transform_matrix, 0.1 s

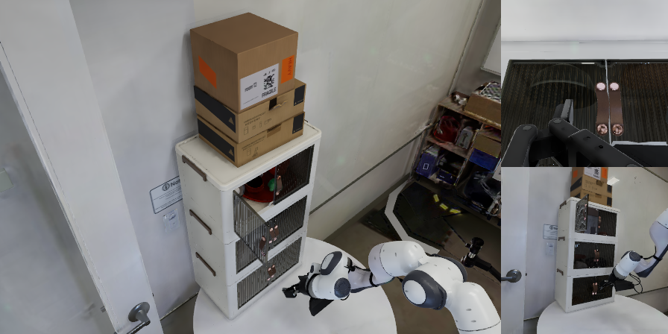R 757 -50 196, 69 -7 -72, 11 99 0, 89. Camera 205 764 1664, 54 -55 -64, -71 -70 0
matrix: -0.713 0.106 0.693 0.757 0.076 0.994 -0.074 -0.050 -0.697 0.000 -0.717 0.196; gripper: 0.089

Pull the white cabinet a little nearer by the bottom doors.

matrix: -0.694 0.108 0.712 0.768 0.074 0.994 -0.079 -0.050 -0.716 -0.002 -0.698 0.205
